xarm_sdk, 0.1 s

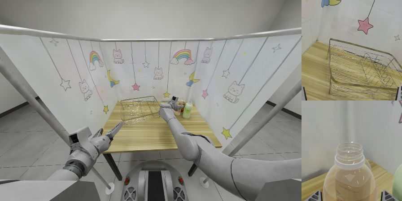R 621 -273 130, 70 -61 -38, -66 -75 0, 76. L 223 251 258, 95 -2 -32, 9 -94 33, 119. Base. Camera -113 24 650, 84 0 -54, 0 -100 -1
right.set_servo_cartesian([621.4, -273.1, 130.4, 179.3, -67.8, -40.5])
right.set_gripper_position(538)
left.set_servo_cartesian([222.5, 251.5, 258.1, 134.6, -62.5, 47.6])
left.set_gripper_position(841)
base.move(0.0, 0.0, 0.0)

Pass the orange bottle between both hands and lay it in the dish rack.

right.set_servo_cartesian([624.2, -273.0, 130.0, 180.7, -67.5, -41.9])
right.set_gripper_position(482)
left.set_servo_cartesian([222.5, 251.6, 258.1, 134.6, -62.5, 47.6])
base.move(-0.2, -0.2, 0.0)
